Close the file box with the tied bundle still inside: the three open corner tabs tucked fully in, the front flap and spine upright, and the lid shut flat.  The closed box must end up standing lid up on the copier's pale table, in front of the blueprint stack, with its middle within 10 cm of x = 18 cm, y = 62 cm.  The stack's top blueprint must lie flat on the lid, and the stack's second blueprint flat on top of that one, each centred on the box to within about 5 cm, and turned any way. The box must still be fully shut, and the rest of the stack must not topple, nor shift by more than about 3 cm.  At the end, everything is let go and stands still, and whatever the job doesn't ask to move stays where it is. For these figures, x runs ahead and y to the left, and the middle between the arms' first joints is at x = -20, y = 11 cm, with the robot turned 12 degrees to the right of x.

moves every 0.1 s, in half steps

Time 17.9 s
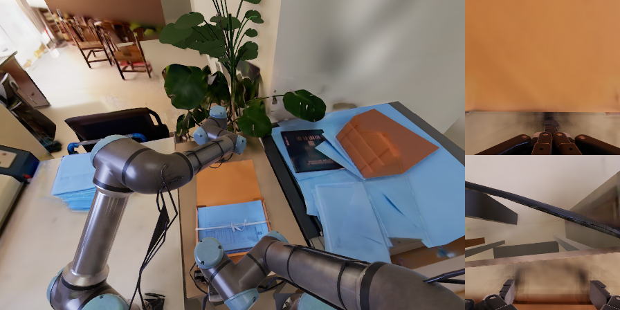C548 R481725297500600500401500487087 L480723444500600500401500487000

L498512500
L498512500
L498512500
L498510500
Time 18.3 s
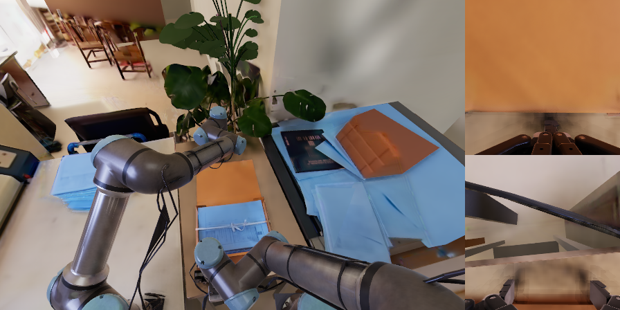C548 R481725297500600500401500487087 L480724444500600500401500487000

L498510500
L498510500
L498512500
L498512500
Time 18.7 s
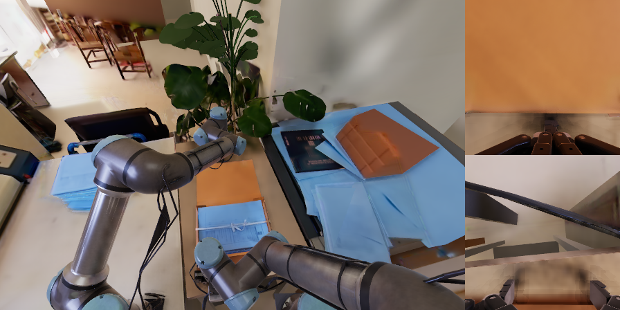C548 R481725297500600500401500487087 L480724444501600500401500487000

L500500500
hold
L500498498
L500496498
L500494500
